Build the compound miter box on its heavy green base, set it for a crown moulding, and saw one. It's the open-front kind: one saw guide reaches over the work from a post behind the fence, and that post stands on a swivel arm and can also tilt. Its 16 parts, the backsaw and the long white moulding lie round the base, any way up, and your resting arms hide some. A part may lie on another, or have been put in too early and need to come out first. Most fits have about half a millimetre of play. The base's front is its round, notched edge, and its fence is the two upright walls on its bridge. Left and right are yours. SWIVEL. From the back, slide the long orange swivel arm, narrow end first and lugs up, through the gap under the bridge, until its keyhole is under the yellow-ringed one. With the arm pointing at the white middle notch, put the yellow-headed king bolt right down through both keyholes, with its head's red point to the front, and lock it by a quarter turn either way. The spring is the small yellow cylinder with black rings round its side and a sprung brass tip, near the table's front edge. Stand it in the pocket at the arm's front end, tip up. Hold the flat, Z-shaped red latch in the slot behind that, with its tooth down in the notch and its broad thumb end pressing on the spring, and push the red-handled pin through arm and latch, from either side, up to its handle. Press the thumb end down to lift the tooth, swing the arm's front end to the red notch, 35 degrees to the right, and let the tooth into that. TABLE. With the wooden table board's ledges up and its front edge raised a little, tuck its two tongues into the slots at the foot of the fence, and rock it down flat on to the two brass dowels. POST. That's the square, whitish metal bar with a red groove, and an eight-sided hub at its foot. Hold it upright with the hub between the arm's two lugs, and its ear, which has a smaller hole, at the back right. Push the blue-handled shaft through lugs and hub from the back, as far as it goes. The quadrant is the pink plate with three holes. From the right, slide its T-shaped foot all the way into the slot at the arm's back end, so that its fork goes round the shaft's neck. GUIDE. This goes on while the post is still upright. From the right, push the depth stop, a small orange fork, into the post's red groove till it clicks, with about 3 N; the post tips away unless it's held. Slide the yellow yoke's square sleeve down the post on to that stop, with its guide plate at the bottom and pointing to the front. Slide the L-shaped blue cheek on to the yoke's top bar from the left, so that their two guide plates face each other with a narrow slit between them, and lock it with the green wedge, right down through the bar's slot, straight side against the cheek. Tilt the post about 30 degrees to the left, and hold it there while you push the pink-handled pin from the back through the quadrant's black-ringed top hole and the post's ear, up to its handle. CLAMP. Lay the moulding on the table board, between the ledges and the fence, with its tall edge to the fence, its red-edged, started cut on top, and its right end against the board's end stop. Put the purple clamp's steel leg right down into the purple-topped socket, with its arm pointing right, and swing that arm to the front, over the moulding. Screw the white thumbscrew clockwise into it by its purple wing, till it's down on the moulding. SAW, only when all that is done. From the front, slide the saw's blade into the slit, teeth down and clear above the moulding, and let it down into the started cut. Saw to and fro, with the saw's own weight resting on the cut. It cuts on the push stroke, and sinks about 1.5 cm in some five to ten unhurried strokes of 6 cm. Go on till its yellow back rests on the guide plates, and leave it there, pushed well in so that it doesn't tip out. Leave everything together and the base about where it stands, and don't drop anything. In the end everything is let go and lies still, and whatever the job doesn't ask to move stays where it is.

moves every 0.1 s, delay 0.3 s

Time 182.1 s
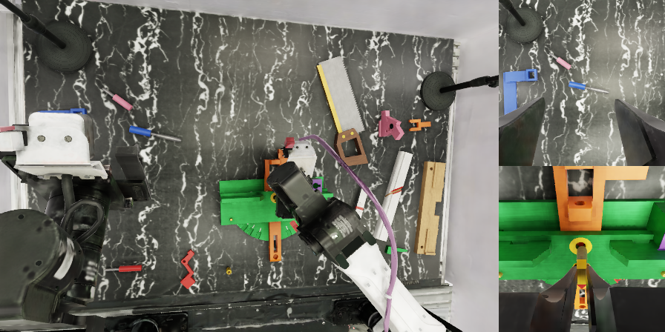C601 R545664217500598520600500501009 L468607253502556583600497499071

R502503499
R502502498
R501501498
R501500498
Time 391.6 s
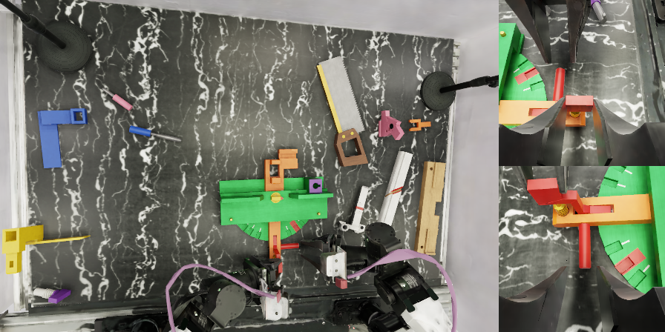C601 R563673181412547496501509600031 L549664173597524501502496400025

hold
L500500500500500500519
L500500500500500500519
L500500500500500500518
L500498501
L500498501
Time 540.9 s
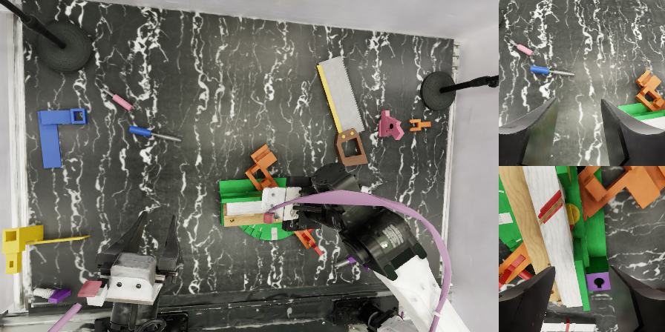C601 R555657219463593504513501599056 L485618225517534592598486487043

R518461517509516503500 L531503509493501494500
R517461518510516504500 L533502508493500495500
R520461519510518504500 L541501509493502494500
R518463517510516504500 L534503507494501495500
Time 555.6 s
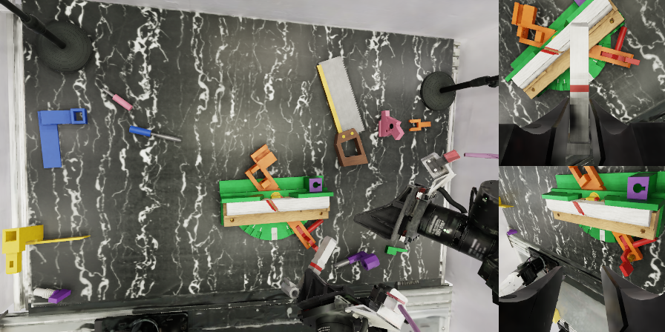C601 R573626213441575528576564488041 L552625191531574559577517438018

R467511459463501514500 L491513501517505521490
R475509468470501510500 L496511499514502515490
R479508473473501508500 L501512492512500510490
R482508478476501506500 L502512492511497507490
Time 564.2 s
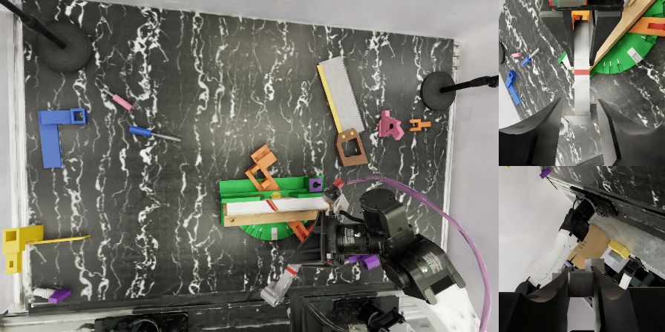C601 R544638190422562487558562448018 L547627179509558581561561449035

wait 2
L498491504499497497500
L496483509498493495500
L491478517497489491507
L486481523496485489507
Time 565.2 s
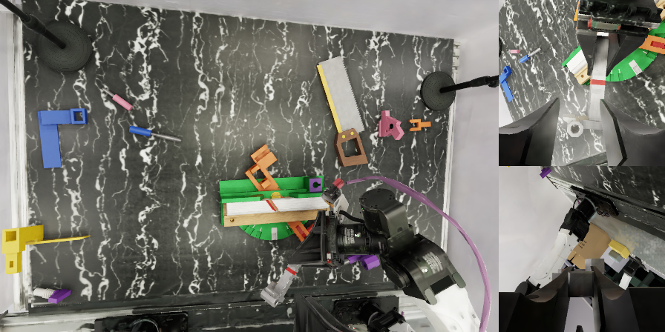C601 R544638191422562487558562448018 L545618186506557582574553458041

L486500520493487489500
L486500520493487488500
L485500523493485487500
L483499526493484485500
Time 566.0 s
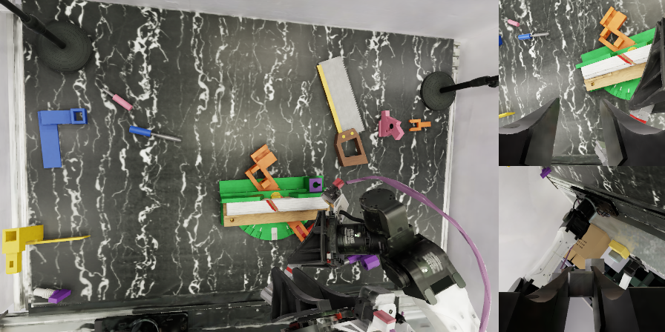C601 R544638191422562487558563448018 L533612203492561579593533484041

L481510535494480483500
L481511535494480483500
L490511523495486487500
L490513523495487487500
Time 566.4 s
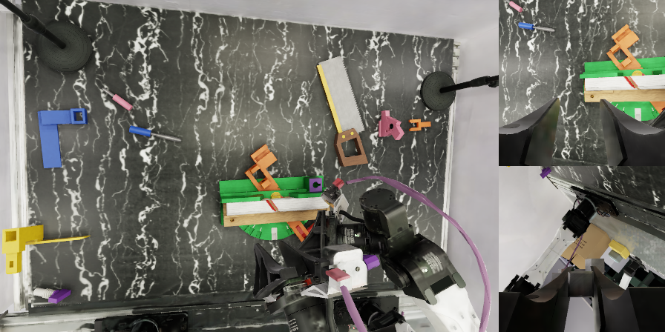C601 R544638191422562487558563448018 L525611216484564575598518506041

L489516525495486486500
L491513522495488487500
L486517528495485487500
L486520528495485487500
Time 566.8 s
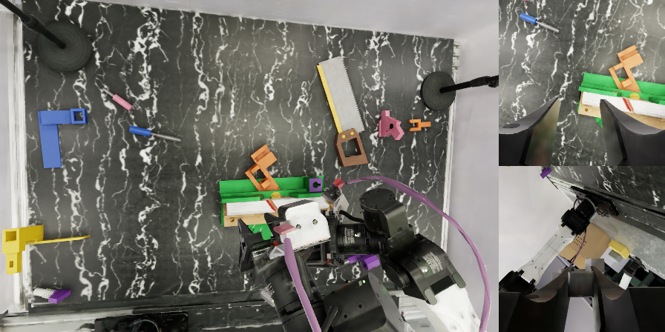C601 R544638191422562487558563448018 L519613224478567571597508522041

L488519524495487488500
L485523526495486488500
L484524527495486488500
L486523525495486488500
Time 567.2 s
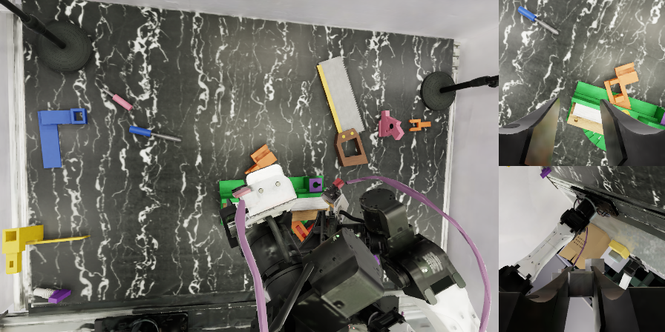C601 R544638191422562487558563448018 L513617234473570566592500538041

L484527527495486488500
L482530525495486488500
L481531523494486488500
L480532523494485487500
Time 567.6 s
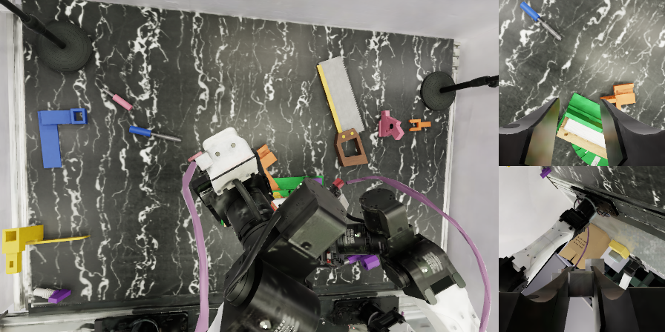C601 R544638191422562487558563448018 L506623243468574559585495553041

L480535524494485487500
L480536521494486487500
L479536518493486487500
L478535517494485487500
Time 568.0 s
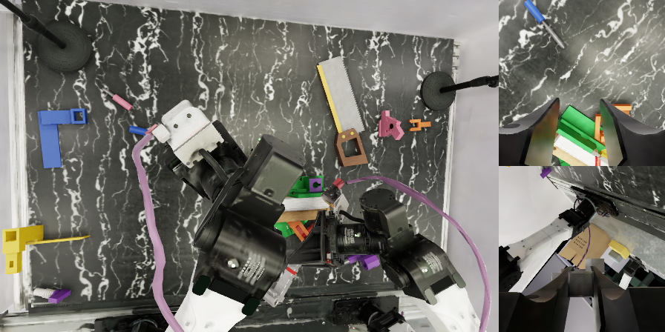C601 R544638191422562487558563448018 L498632251464579550574492566041

L479536517494485487500
L477539513493485487500
L477538510493485486500
L477536508493486486500
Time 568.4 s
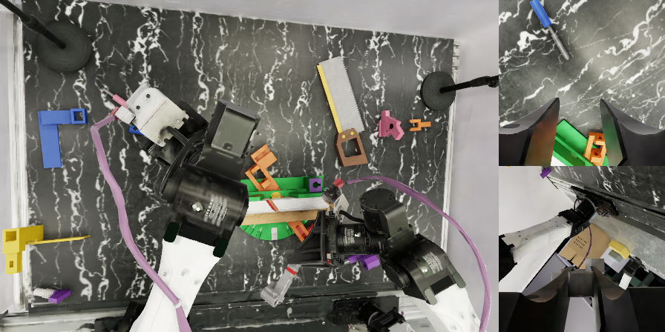C601 R544638191422562487558563448018 L489642256462584539562491578041

L477538506492486486500
L477543504491486486500
L480543503491486486500
L483537501492487486500
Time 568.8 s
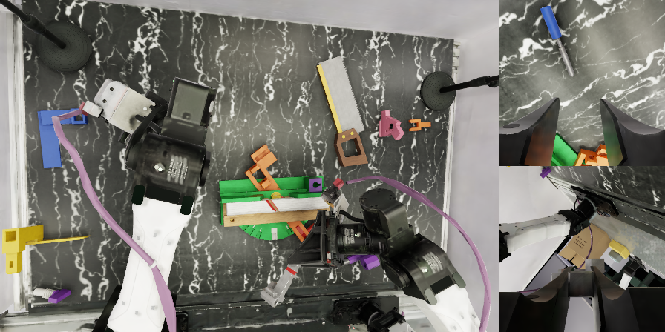C601 R544638191422562487558563448018 L479651259464589529548491588041

L486531499493489487500
L491526499495491488500
L494520499496492489500
L497517498497494491500
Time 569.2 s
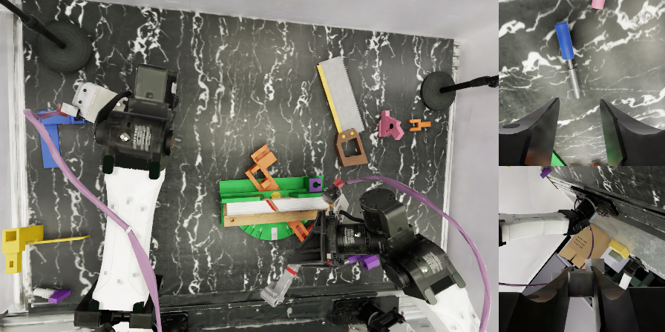C601 R544638191422562487558563448018 L471663260467593516534495594041

L498518497496495492500
L498518497496496492500
L498518497496496492500
L497518496496496492500
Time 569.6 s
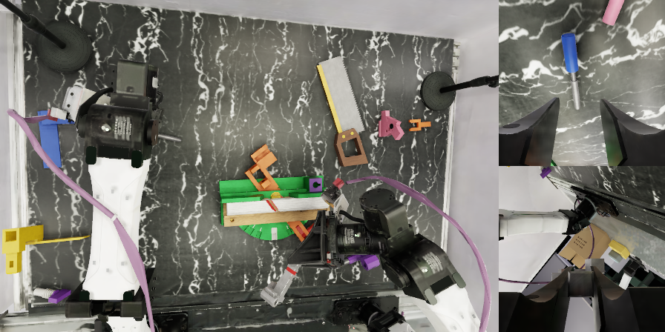C601 R544638191422562487558563448018 L468666260470595513527496596041

L497519496495496492500
L498518496495496492500
L500515496496497493500
L502510497497498494500
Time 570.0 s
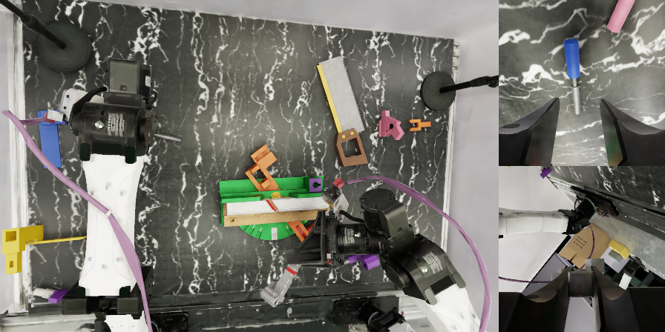C601 R544638191422562487558563448018 L466668260472595510524496597041

L503504497499499494500
L503503497499500494500
L504503497499500494500
L503502497499500494500
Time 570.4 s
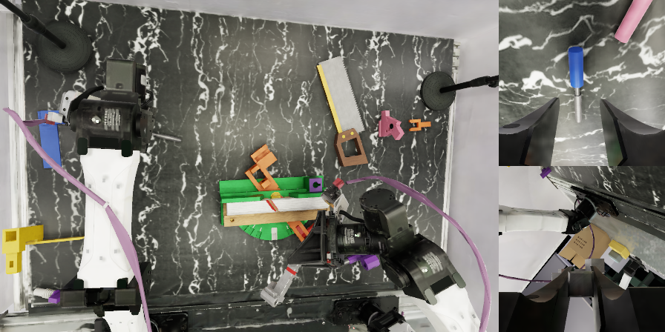C601 R544638191422562487558563448018 L465671260473596508522498598041

L502501498499500495500
L501499499500500497500
L501497500
L502497500
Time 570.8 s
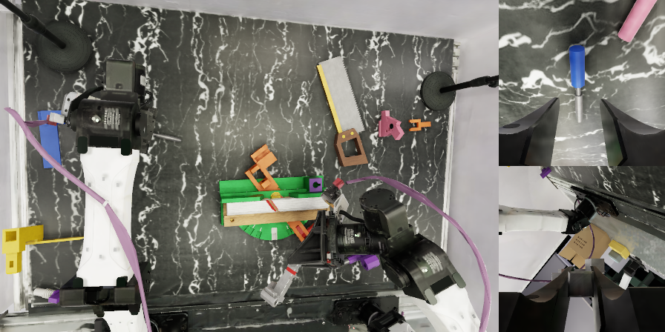C601 R544638191422562487558563448018 L466673259476597506521499598041

L501497500
L501497500
L501497500
L501497500
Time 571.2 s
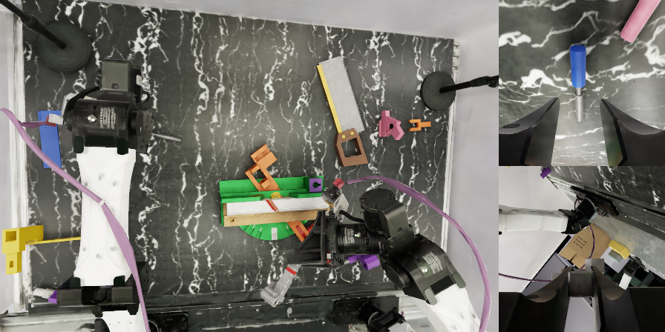C601 R544638191422562487558563448018 L466673259478597506520499598041

L500497500
L500497500
L497505500
L496512500
L495512501
L496511505
L495508508503500500500
L494509506
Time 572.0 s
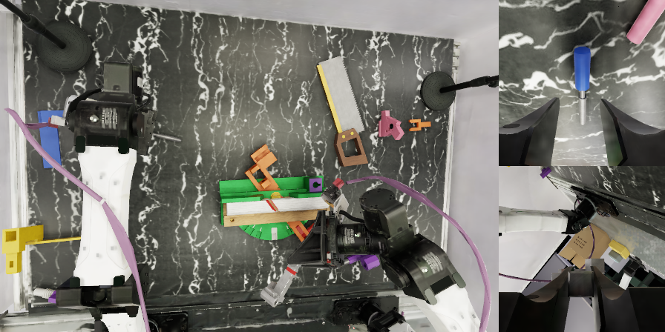C601 R544638191422562487558563448018 L466677257478597503521501598041

L494507504
L494507503
L495507503
L495507503
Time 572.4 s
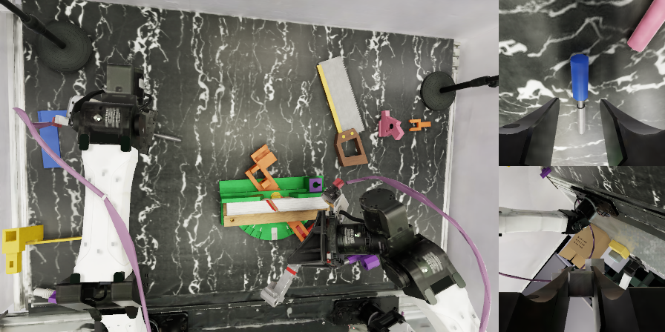C601 R544638191422562487558563448018 L465680258478597505521500598041

L495507504
L495504504
L495502503
L495500502
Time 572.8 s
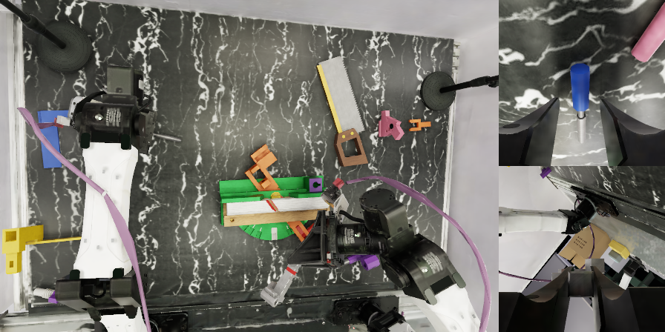C601 R544638191422562487558563448018 L465682258478597505521500598041

L496500501
L496499501
L496499501
L497498501
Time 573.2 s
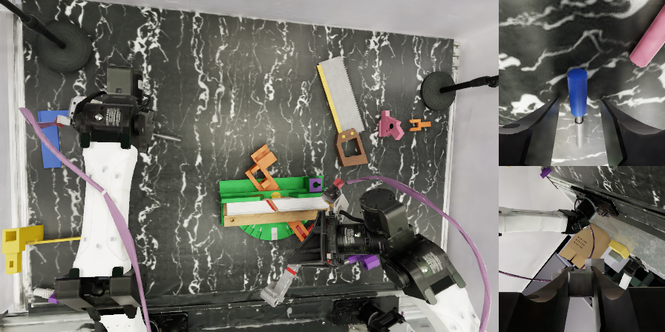C601 R544638191422562487558563448018 L464683259478597505521499598041

L498498501
hold
hold
hold
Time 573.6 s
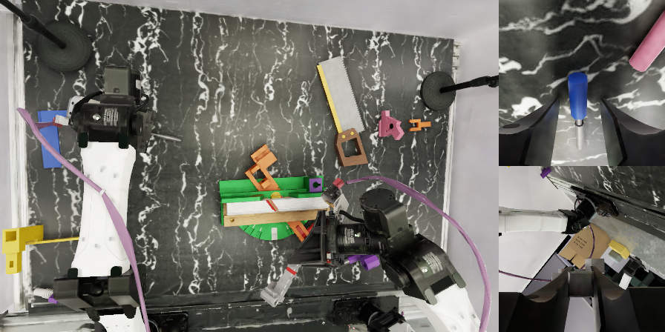C601 R544638191422562487558563448018 L463683259478597505521499598041

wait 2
L500499500500500500460
L501499500500500500460
L500499500500500500471
L500499500500500500485
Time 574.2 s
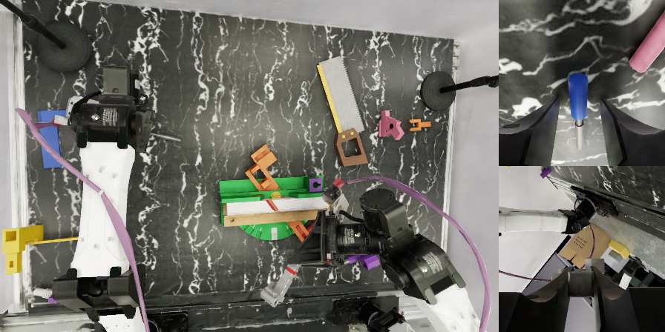C601 R544638191422562487558563448018 L463683259478597506521499598029

L500499500500500500485
L500499500500500500485
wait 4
R500501503505499499490 L507495503502502499490
R499501506510498499490 L514491506504505497490
R498502511517496498490 L524489509506509495490
R497502516524494497490 L530488512508511493490
R497502520528493496490 L536491513510513492490
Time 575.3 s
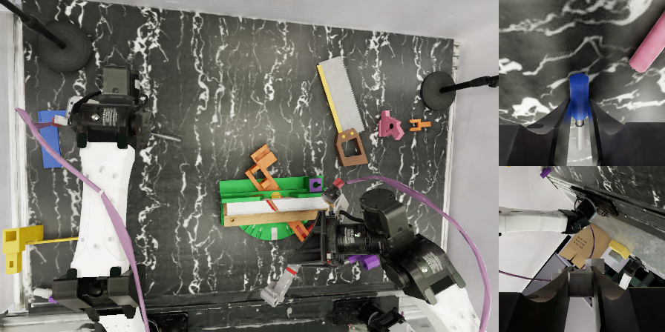C601 R544638191422562488558563449018 L464683259478597506521499598016

R497504523531492495490 L538496512509513492490
R498505525532493494490 L538501510508513492490
R498507526532493493490 L537502511509513492490
R498507529532493493490 L538503510509514492490
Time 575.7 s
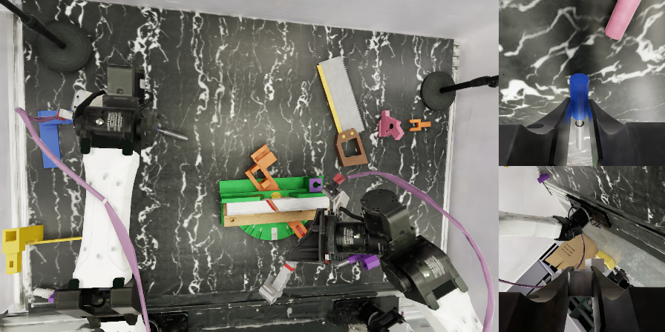C601 R543637194424565495562571466018 L471678262485598515530490595016

R498505531533493493490 L540501510510515491490
R498505534533494493490 L543499511512516491490
R497505535534494492490 L545498510513517491490
R497505537534495492490 L548499508513518490490
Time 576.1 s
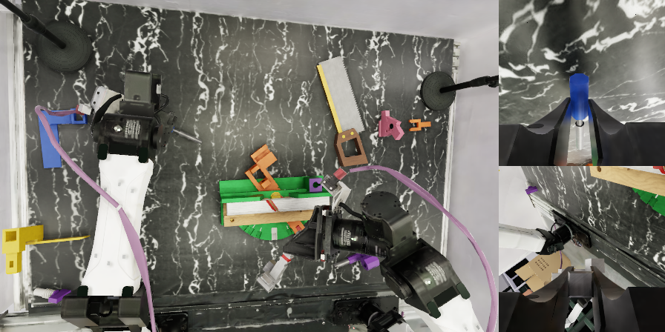C601 R542639199427568506568573490018 L480678263493597522540483590016

R497503539534495492490 L550498508514519490490
R497502541534495492490 L553498506515521489490
R497500542534496492490 L555499503516521489490
R497498542533497492490 L554500500516521489490
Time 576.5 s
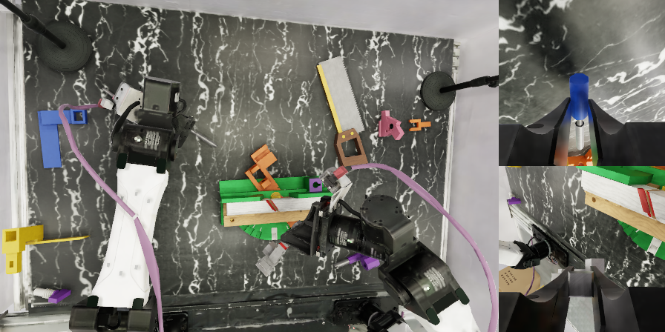C601 R541640205431570518572568513018 L492676263504595531552472581016

R496497541532497492490 L552500499517520489490
R497495540531498492490 L545503498515516491490
R497494540530499492490 L538506497513513492490
R497492540530500493490 L527505501510509494490
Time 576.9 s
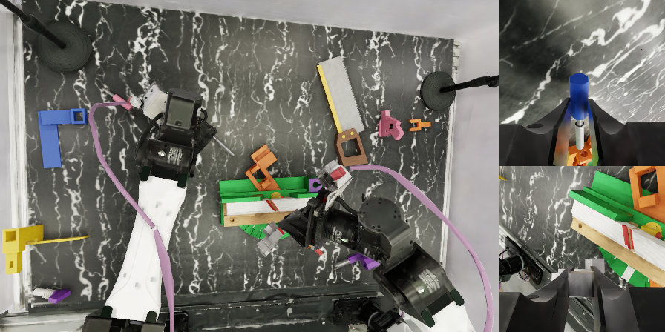C601 R540641211434568531575558533018 L506677260518591538563460567016

R497491540530500493490 L519502504508506495490
R498491542531501492490 L512499507506504496490
R498491544532501491490 L509500506505503496490
R499494544533502490490 L509501503504502497490
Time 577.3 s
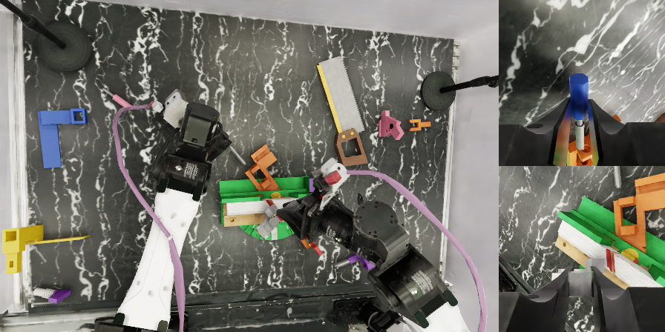C601 R539641218436565541576545547018 L513678258525587542566453558016

R500495544533502490490 L508501503503502497490
R501502541531503491490 L507501502502502497490
R502509537528504491490 L507500502502502498490
R503512532524505492490 L505500501
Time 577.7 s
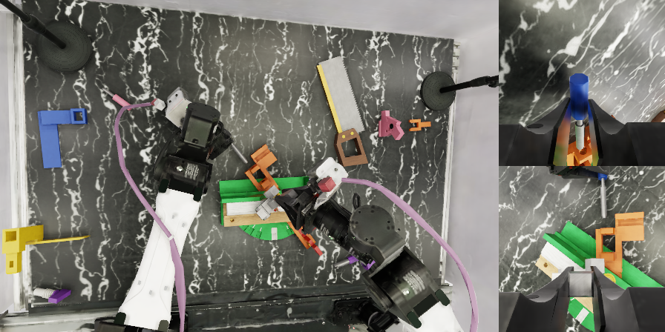C601 R538640225439559553577527558018 L514678259527586544566451556016

R504512527519505494490 L503502499
R504506523516505497490 L501502498
R505503520514505499490 L499502499
R504502518512505499490 L498502499
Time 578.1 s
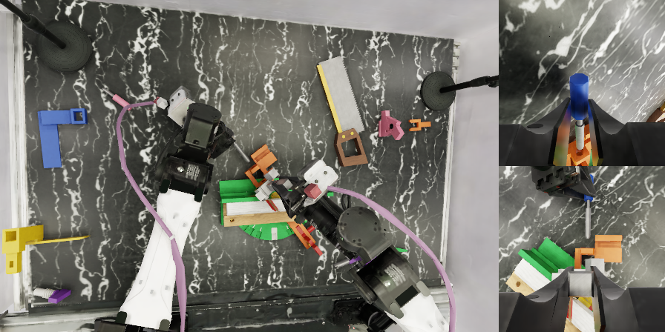C601 R538646230442555561577511563018 L516677260529584545566448554016

R505504516511505499490 L498501499
R505505516510506499490 L498501499
R505505514509506499490
R505503514509506499490
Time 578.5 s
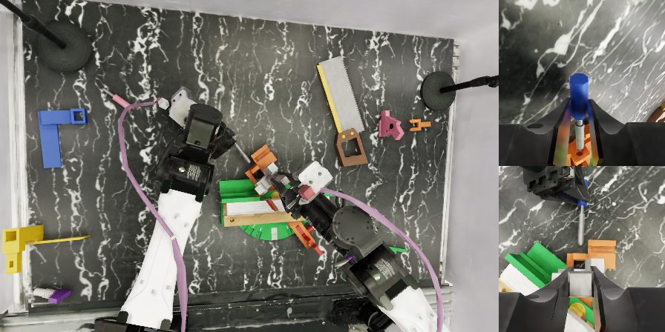C601 R538648232442552563577508564018 L516678260529584545566448554016

R504499513508505499490
R504497513508505499490
R504497512508505499490
R505497512508505499490
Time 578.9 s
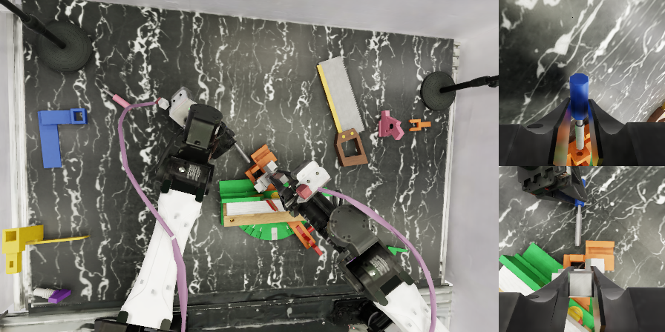C601 R538650232443551564577507563018 L516678260529584545566448554016

R504497511507505499490
R504497509505504500490
R502496507504503500490
R501497504
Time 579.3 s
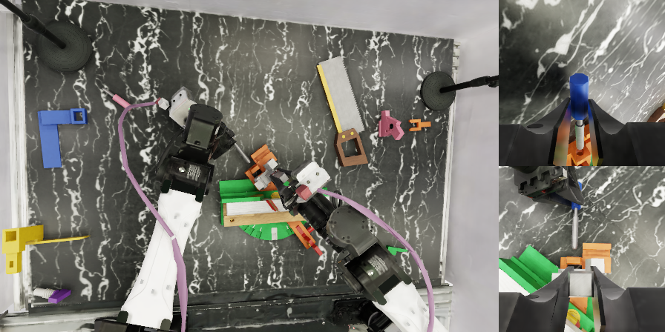C601 R538650234445550567578504562018 L516678260529584545566448554016

hold
hold
hold
R499501498
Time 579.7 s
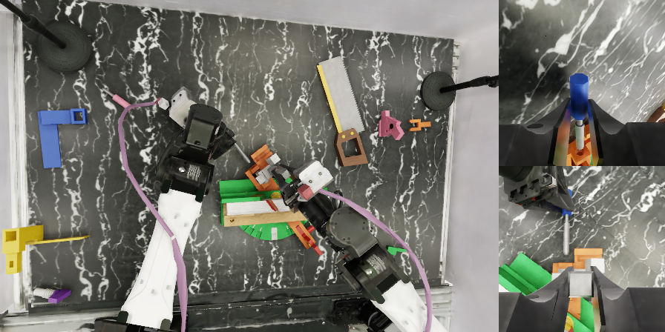C601 R539649236447547570580501560018 L516678260529584545566448554016

R500501498
R500501498
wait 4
R499504498
R499507498
R499507498
R499504499
R498501501
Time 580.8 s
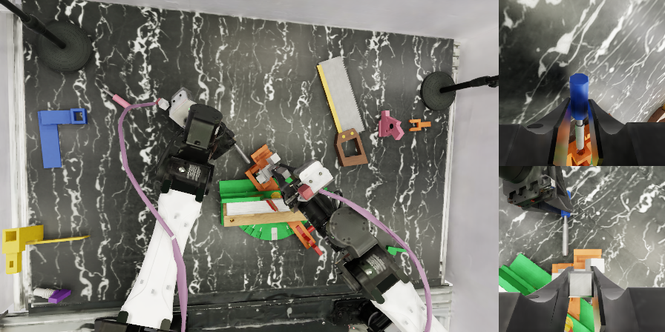C601 R539649235447547570580501560018 L516678259529585545566448554016

R498499502
R498499502
R498499502
R498499502
